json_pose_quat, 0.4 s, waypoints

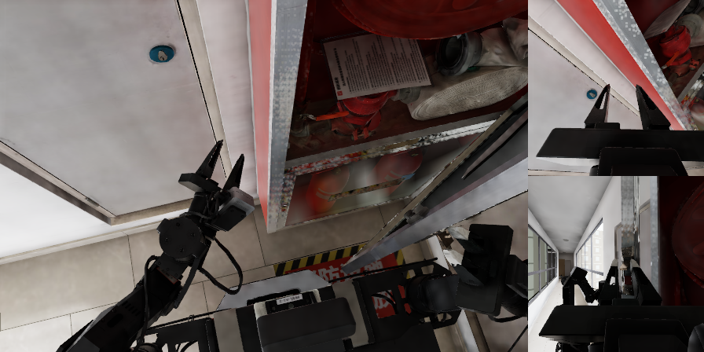R 71 -182 401, 43 64 64, 83 -55 0, 18. L 311 47 208, 84 -55 0, -42 -63 -65, 40. Camera 51 46 862, 31 -7 -95, -23 -97 0
{"right": {"position": [0.071, -0.182, 0.401], "rotation": [0.429, -0.377, -0.200, -0.796], "gripper": 0.018}, "left": {"position": [0.311, 0.047, 0.208], "rotation": [0.044, -0.566, 0.425, -0.705], "gripper": 0.040}}

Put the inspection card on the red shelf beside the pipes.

{"right": {"position": [0.072, -0.182, 0.400], "rotation": [0.427, -0.378, -0.199, -0.797], "gripper": 0.032}, "left": {"position": [0.305, -0.006, 0.197], "rotation": [0.040, -0.537, 0.460, -0.706], "gripper": 0.034}}
